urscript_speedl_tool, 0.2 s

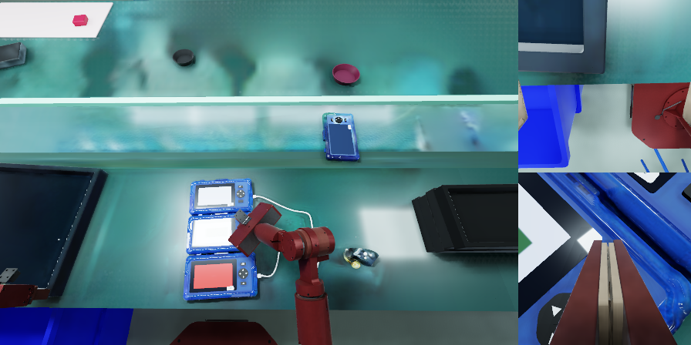R -69 720 180, -45 80 39, 65 -1 76, 0. L -591 649 -21, -1 100 -1, 100 1 -3, 74. Camera 767, -1 90 43, 100 2 0

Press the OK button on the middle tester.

speedl(in_tool([-0.004, -0.001, 0.006, 0.00, 0.00, 0.00]), a=5) # right
rq_move(255) # right
speedl(in_tool([0.000, 0.000, 0.000, 0.00, 0.00, 0.00]), a=5) # left
rq_move(0) # left
